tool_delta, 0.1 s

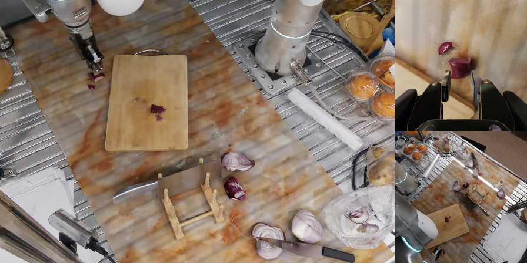R -276 948 695, 0 100 0, -63 0 77, 28. Camera 999, 4 89 46, 100 -4 0

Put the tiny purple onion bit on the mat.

R498448499500500483499
